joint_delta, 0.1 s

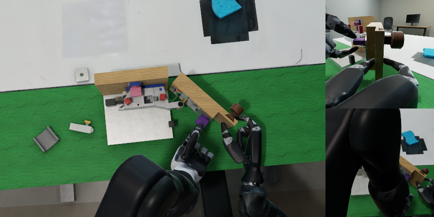R joints -5 -25 38 -20 25 8 -54, 415 -143 85, 71 71 0, 71 -71 0, 13, tips 6 99 171, 8 132 184, -6 94 121, -25 98 124, -43 98 120. L joints -123 -5 -134 -22 93 -23 -23, 403 -72 111, 90 -44 -4, 0 9 -100, 21, tips 5 119 162, 5 164 168, 14 113 108, 34 116 106, 51 119 104. Camera 306 23 1218, 13 -1 -99, -5 -100 0

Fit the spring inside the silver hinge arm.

R499500500501500500500487t500500500i500500500l500500500 L484515498461461540487513t500499500i500503500
